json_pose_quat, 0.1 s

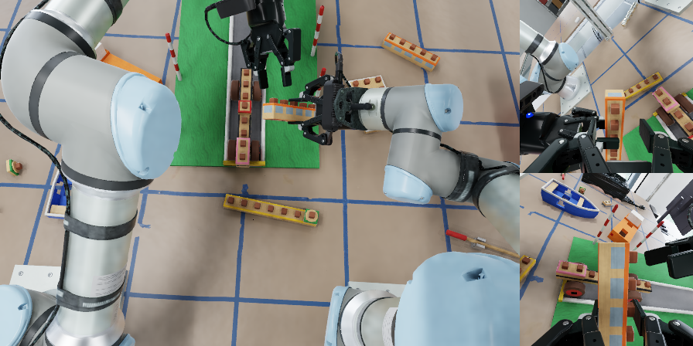R 445 -105 184, 31 73 -61, 89 1 47, 44. L 471 -59 244, -77 -19 -61, 30 73 -61, 59. Camera -4 -44 900, 39 1 -92, 5 -100 1
{"right": {"position": [0.445, -0.105, 0.184], "rotation": [0.117, -0.560, -0.701, -0.425], "gripper": 0.044}, "left": {"position": [0.471, -0.059, 0.244], "rotation": [0.376, -0.282, -0.851, 0.237], "gripper": 0.059}}

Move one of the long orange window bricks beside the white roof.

{"right": {"gripper": 0.004}, "left": {"position": [0.458, -0.062, 0.237], "rotation": [0.374, -0.282, -0.851, 0.236], "gripper": 0.060}}
